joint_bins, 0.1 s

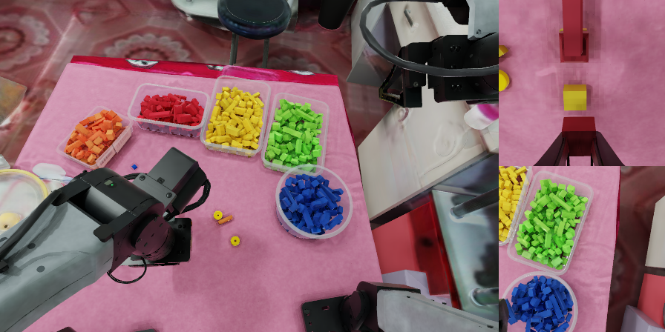R joints -12 77 99 -83 -5 -10, 280 -277 313, 48 -1 -88, -1 -100 0, 98. L joints -40 76 46 -60 0 -35, 156 102 68, 1 -1 -100, -8 -100 1, 17. Camera 66 12 560, 43 -15 -89, -14 -99 9

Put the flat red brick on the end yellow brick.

128 128 128 128 128 128 255 128 128 128 128 128 128 28
